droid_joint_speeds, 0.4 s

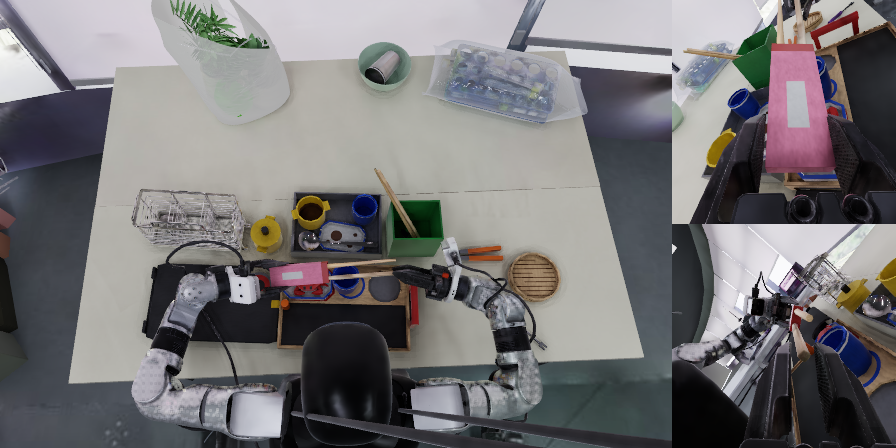R joints -15 -56 -1 -2 84 51 58, 246 -111 156, 25 97 4, 62 -13 -78, 14. L joints -20 71 -23 1 -40 -32 -56, 254 110 136, 23 -93 -28, -88 -8 -47, 40. Camera -26 20 1103, 37 -1 -93, -3 -100 0

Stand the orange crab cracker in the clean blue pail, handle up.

[0.02, -0.14, -0.27, 0.06, 0.15, 0.03, -0.26, 0.42, 0.33, 0.51, 0.17, -0.08, -0.53, 0.00, -0.34, 1.00]
